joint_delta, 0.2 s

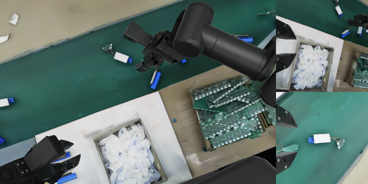R joints -56 -22 56 -83 -62 77 -10, 524 -42 75, 26 26 -93, 71 -70 1, 54. L joints 32 62 38 -154 13 60 -78, 271 253 262, 13 -49 -86, -96 -26 0, 33. Camera 192 94 1030, 22 -8 -97, -33 -94 0

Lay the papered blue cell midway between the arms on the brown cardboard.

R468522535545524490540498 L500500500500500500500501
